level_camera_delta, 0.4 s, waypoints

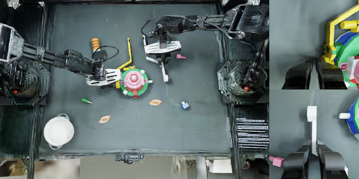R 127 955 345, 8 90 -42, -99 3 -14, 8. L -100 972 258, 27 96 3, 96 -28 9, 0. Camera 990, 0 97 24, 100 0 0

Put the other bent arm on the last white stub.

R484504497501501501492 L504498501500499499500
